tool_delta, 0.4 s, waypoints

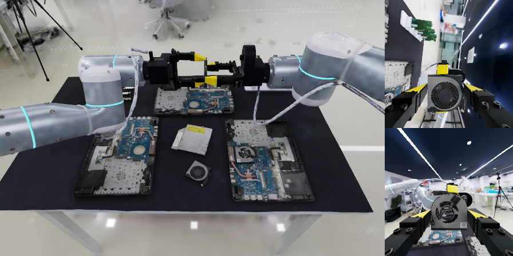R 39 419 603, -100 0 1, 1 10 99, 71. L 17 410 611, 100 0 -1, 0 -99 10, 69. Camera 679, -2 74 67, 100 3 0

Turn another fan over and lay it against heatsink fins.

R500500500500500500460 L500500500500500500465
